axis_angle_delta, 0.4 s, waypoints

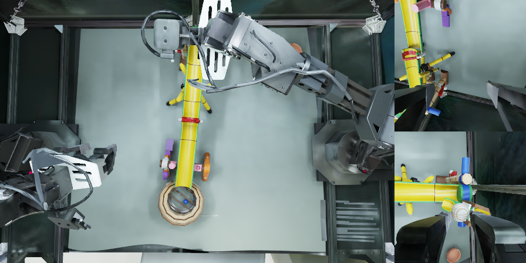R 248 -23 302, 39 21 -90, 92 -4 39, 25. L 11 207 284, 35 -28 -89, 3 96 -29, 61. Camera 3 -2 854, 7 0 -100, 0 -100 0

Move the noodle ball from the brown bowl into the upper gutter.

right position: -2.6 2.8 -3.8; rotation: -0.03 -0.31 0.95 8.1; gripper: 0.0
left position: 0.0 0.0 0.0; gripper: 6.1
